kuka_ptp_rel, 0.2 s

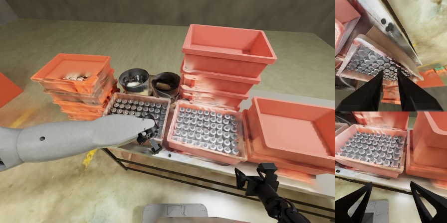R joints 57 -29 -5 146 -34 -29 -26, 282 -276 166, 80 -3 -60, -3 -100 1, 89. L joints 67 54 -94 -124 -46 23 87, 453 175 165, 32 23 -92, -60 80 0, 33. Torso joints -275. Base. Camera 159 60 743, 60 0 -80, 0 -100 0

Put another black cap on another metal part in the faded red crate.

L: PTP_REL {A1 -0.21, A2 -0.96, A3 -1.10, A4 -2.13, A5 -1.00, A6 -1.19, A7 0.00}
L: GRIP(33.5)
